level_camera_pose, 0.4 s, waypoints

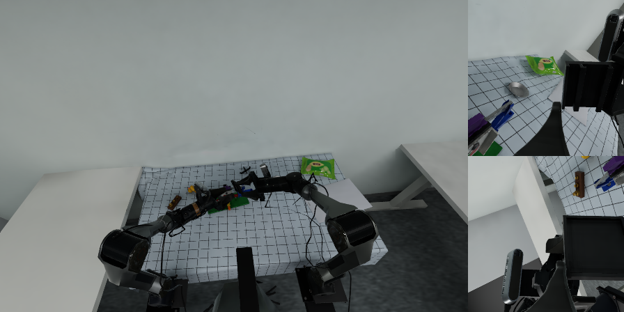R 15 690 424, -89 43 15, 35 86 -37, 56. L -50 704 412, 84 9 53, 50 -50 -71, 68. Camera 984, -2 75 66, 100 3 0
R504673356411543515535586463056 L488676353584509553550450429068

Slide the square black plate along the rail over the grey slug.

R503672355411543514536586464015 L470675365554531578583463458068
